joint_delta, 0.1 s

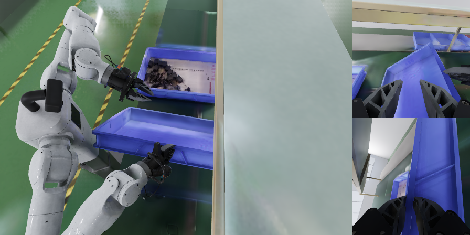R joints -140 -18 152 -136 163 14 -38, 414 -222 332, 78 47 -42, -16 -50 -85, 13. L joints -42 -43 1 -135 -155 11 61, 376 -29 449, 77 -47 -44, -49 -87 7, 27. Camera 355 -491 1038, 14 49 -86, 96 -28 0

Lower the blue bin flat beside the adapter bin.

R494485494504494506508487 L507539502490508514481501
